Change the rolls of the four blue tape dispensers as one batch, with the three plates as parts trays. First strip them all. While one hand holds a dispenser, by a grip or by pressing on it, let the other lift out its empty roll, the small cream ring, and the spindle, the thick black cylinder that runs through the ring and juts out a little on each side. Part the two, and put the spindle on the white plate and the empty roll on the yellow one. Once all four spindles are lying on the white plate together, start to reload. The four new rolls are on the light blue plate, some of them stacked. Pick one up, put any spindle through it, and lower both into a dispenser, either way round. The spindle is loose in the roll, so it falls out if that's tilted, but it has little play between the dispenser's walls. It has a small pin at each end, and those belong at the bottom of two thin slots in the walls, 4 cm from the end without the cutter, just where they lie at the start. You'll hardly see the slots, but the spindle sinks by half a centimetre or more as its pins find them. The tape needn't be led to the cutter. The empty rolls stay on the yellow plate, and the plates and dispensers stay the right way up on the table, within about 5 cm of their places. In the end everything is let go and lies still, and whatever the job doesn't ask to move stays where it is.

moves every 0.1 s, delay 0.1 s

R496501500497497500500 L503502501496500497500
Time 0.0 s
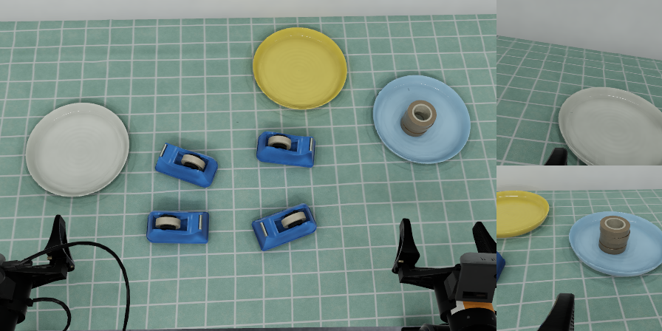C569 R571677296505533594600499495100 L422676297495532594599489509100

R492501501495495499500 L505504501493500494500
R487501502491491499500 L509505502488500490500
R483499502489488497500 L511504503485500487500
R479498503488485497500 L514504504484499485500
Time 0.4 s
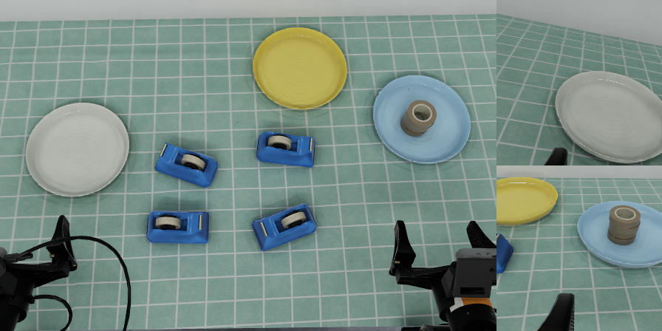C569 R568678296498541591600498503100 L423679297497544590598483511100

R478499503488484496500 L515505505484498483500
R477500503488484496500 L516505505483497483500
R477500503488484496500 L516505505483497483500
R476500503488484496500 L516505504483496483500
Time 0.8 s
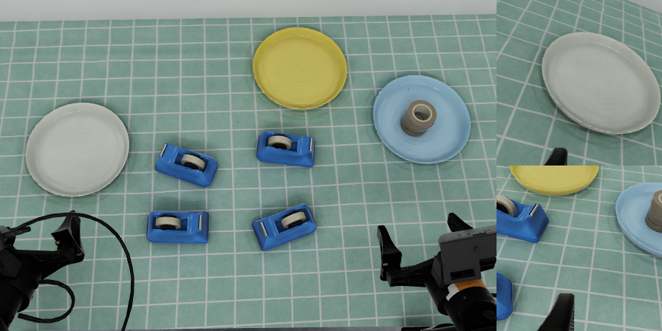C569 R561679296485554582598496521100 L428682298504561579593469519100

R476500503489484496500 L517506504483495483500
R475500502489484495460 L517506505483494483500
R474500502489483495460 L517505505484493483500
R473500503490483494460 L517505505484493484484
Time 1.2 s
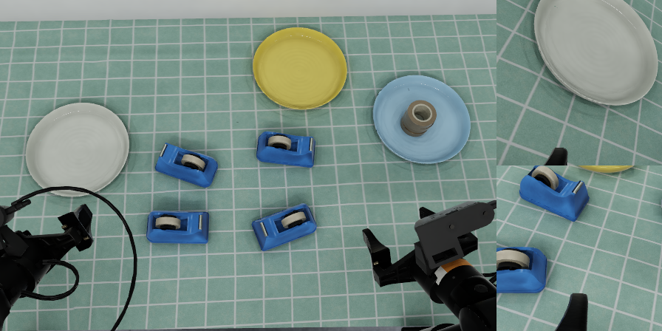C569 R553680296473566570592495539065 L432684299511573567585458531100

R472500503491483494460 L517505505484493484484
R471500503491483494470 L518506505483492484478
R471500504491483494488 L517506505483491484485
R469501504492482493500 L516506505483490484493
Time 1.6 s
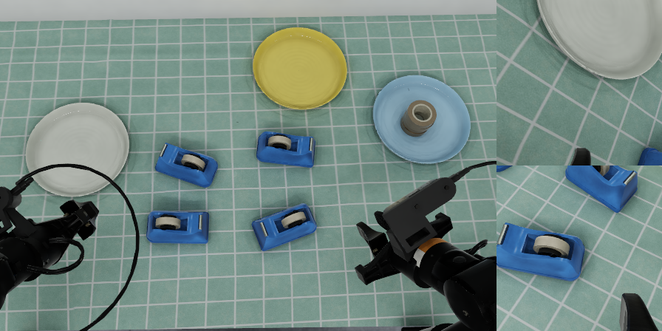C569 R544680297466575557583495556023 L437687300519582553575452547071

R467501503492482494500 L516506505483490485500
R465501503493482494500 L517506505484489485500
R464501503493481494500 L517506506484488485500
R461501503494481495500 L517507505483488486500
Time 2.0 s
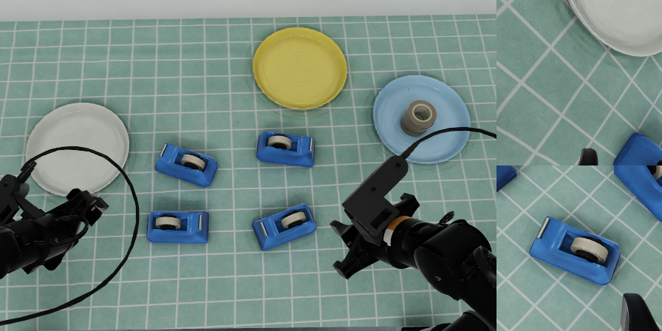C569 R533681298462582542569495572023 L442690301527587540560452564070

R459501503494481495500 L518506505483489486500
R457503503494481495500 L518506505483489486500
R456501504495481496500 L518506504484489486500
R469501502497486497500 L513503503489492490500
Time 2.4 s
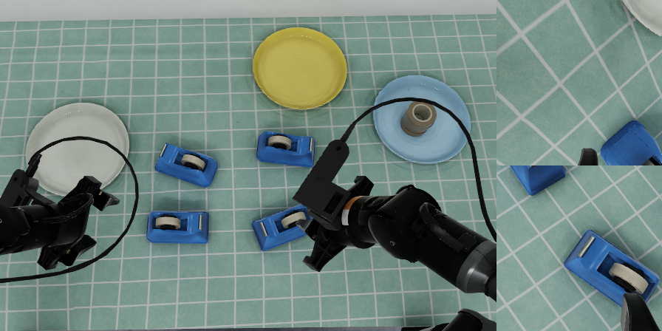C569 R520682300460587527552497585023 L446693303535590527545458579070

R468501502498486498500 L512503504489492491500
R464502502497485498500 L513504504487492490500
R467501502498487499500 L511503504489492491500
R465501502498487499500 L512503504489492491500
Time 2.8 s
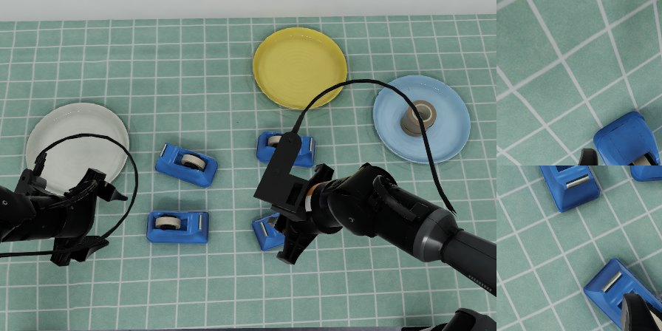C569 R509683301458589519539499592023 L450695303541589519535465587070

R462501502498485499500 L512504504488491491500
R463501502499486499500 L511504504489492491500
R462501502499486500500 L512504504488491491500
R459502502499486501500 L512504504488491491500
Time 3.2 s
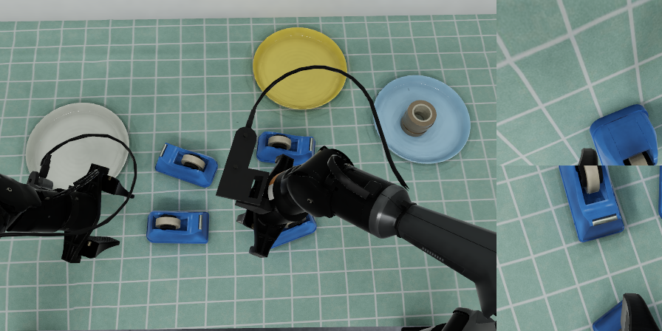C569 R497684302457590511525500597023 L452697304547587512525473593070

R462502501499486501500 L511503504488491491500
R461503501500486502500 L512504503488491491500
R462503501500486502500 L512504503488491491500
R464503501500487502500 L511504503489492492500
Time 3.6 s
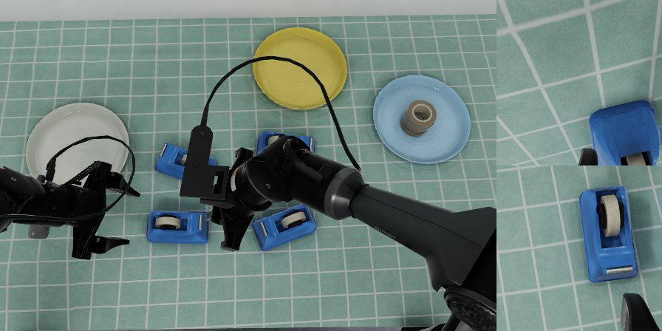C569 R485686304455589505510500599023 L455699305553585506514484598070

R475502500500491501500 L508502503492494494500
R483506499500495501500 L507501503493495495500
R487510499 L506501503493495495500
R487512500 L506501502493495495500
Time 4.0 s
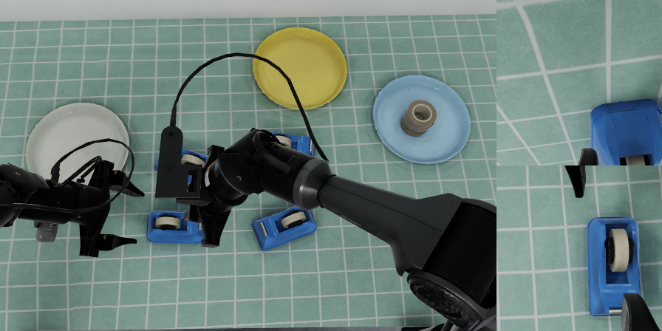C569 R479688304454589501503501600023 L457701305556583503508491599070

R487510501 L506501502494495496500
R488507502 L505500502495496496500
R489504502 L505500502496497496500
R490504502 L505500502496497496500
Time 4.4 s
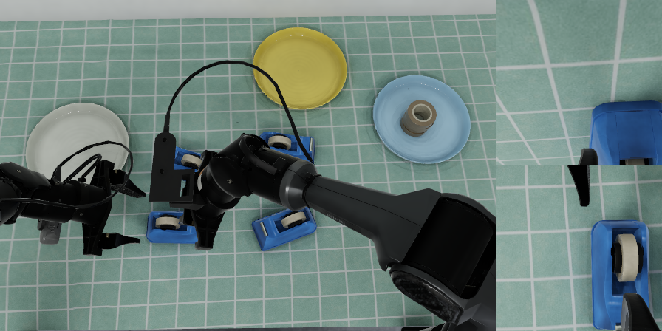C569 R476692304455589500503501600023 L457702305558581501504496600070

R490504502 L505500502496497496500
R490504501 L505500502496497497500
R491502501 L504499502497498497500
R493500501 L504498502498498497500
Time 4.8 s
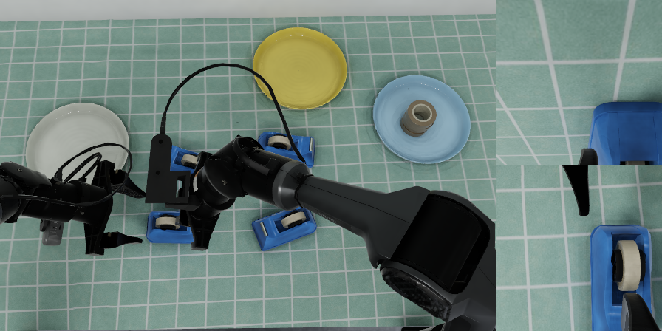C569 R475695304455589500503501600023 L458702305559580500502498600070

R494498501 L504498501498499498500
R495497501 L503498501
R495497501 L503499501
R495497500
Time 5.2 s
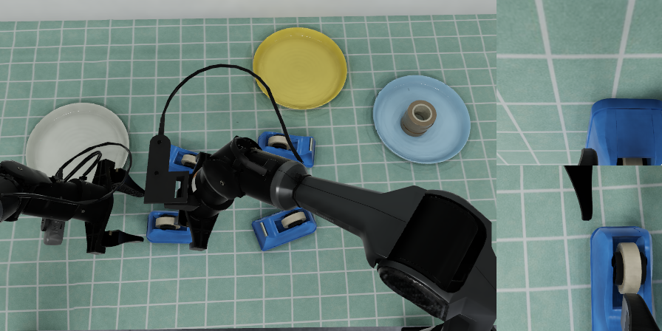C569 R474694304454589500503501600023 L458702306561580500501500600070

R496498500
R497499500
hold
hold
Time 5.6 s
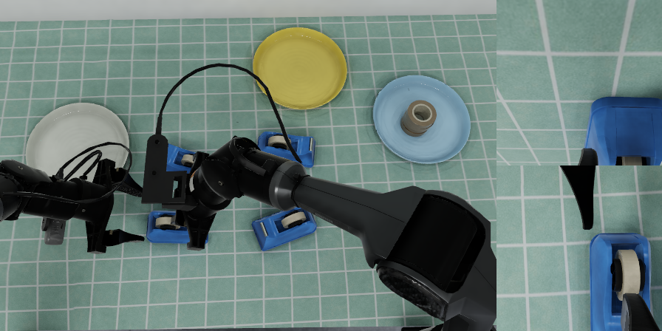C569 R473694304453588501503500600023 L458702306561579500500500600070

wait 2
R497506498 L506505497
R494511495 L512510494
R492514495 L515515493501499500500
R492515496499500500500 L513519493
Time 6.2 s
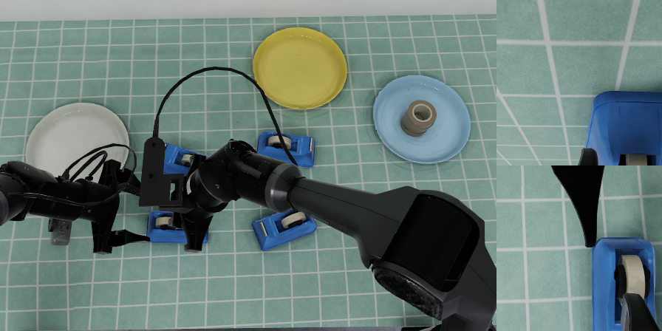C569 R471697303453588501502500600023 L463704305562578500500500600070

R494514498 L509519495
R494513500 L505517496
R496507500 L501512497
R498503500 L499507497
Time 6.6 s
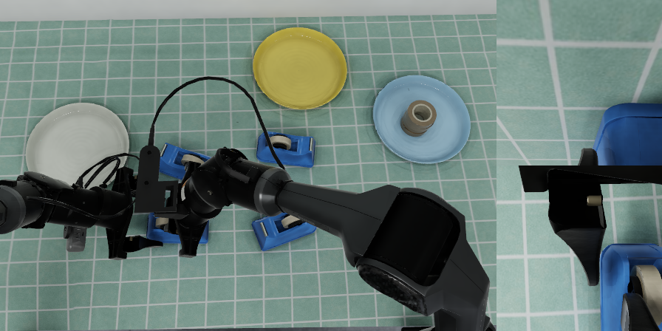C569 R470701303453588500502501600023 L465708305562578501499500600070

R499503500500500500490 L498505496500501502478
R498505500500500500490 L498504496500501502478
R499505500500500500495 L497504496500501502489
R500503500 L497504496
